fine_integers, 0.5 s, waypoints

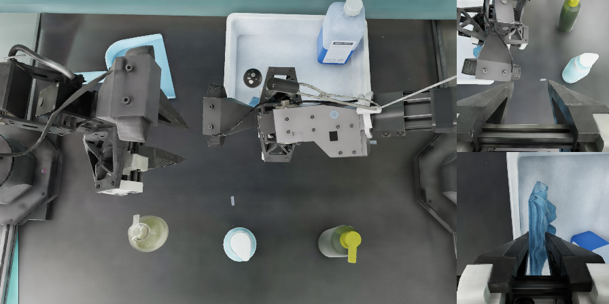R 107 -66 115, 44 0 -90, 90 -1 44, 13. L -15 76 307, 0 -69 -72, -100 0 -1, 38. Camera -160 5 803, 26 1 -97, 2 -100 -1
10743,-6625,11509,19783,19633,4563,1345,-1463,7567,30665,17767,-17805,7156,3794

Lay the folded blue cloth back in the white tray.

10576,-6637,9200,19784,19586,4465,0,-1478,7563,30650,17770,-17798,7142,3838
